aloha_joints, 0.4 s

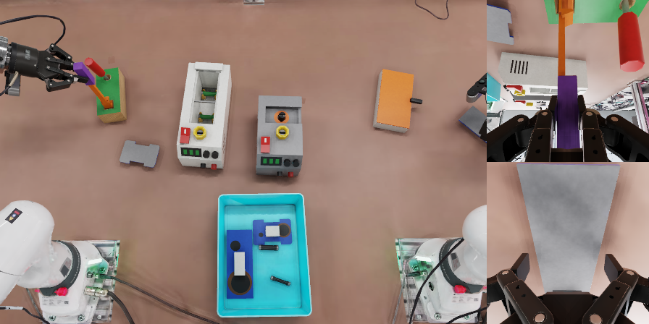R joints -39 21 15 -132 -38 136 -33, 404 -757 35, -28 -25 -93, 67 -74 0, 87. L joints 60 4 -44 -132 -53 114 -49, 503 480 233, 12 -76 -65, 99 14 2, 24. Camera -38 27 1054, 32 1 -95, -1 -100 -1
[1.055, 0.068, -0.768, -2.308, -0.927, 1.992, -0.860, 0.27, -0.678, 0.361, 0.269, -2.309, -0.657, 2.382, -0.582, 0.99]

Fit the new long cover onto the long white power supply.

[1.051, 0.090, -0.768, -2.319, -0.925, 2.016, -0.848, 0.00, -0.678, 0.361, 0.269, -2.309, -0.657, 2.382, -0.582, 1.00]
